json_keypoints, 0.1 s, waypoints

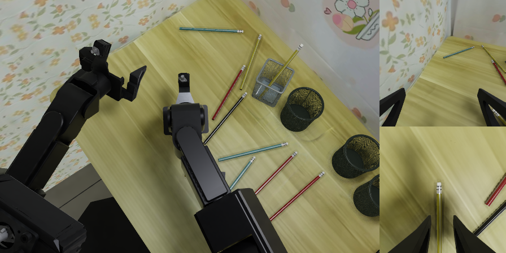R 530 56 37, 25 17 -95, 57 -82 0, 29. L 550 234 152, 92 2 -39, 2 -100 0, 99. Base. Camera 253 -127 908, 29 18 -94, 52 -85 0
{"right": {"points": [500.0, 35.5, 151.3, 516.4, 76.8, 37.2, 544.4, 36.1, 37.1]}, "left": {"points": [439.0, 231.6, 198.3, 550.6, 173.9, 151.6, 548.6, 293.2, 151.9]}, "base": [0.0, 0.0, 0.000]}

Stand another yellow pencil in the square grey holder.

{"right": {"points": [502.3, 33.5, 146.1, 519.2, 75.0, 31.9, 547.8, 32.9, 32.2]}, "left": {"points": [439.0, 231.6, 198.3, 550.6, 173.9, 151.7, 548.7, 293.2, 152.1]}}
